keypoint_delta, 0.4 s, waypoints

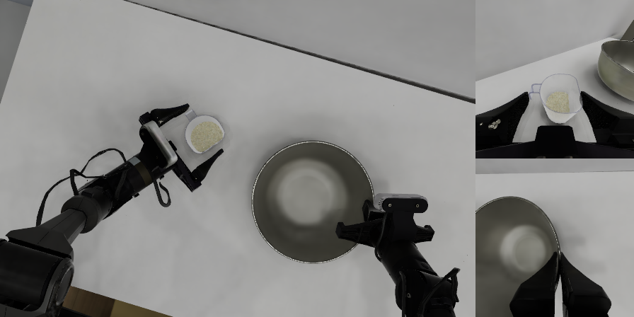R 234 869 -50, -12 85 51, 98 18 -6, 3. L -71 902 87, 74 40 54, 60 -3 -80, 100. Camera 953, 0 100 4, 100 0 0

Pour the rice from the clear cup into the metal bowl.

R501503503506501499497499500 L501499502500499501500498501
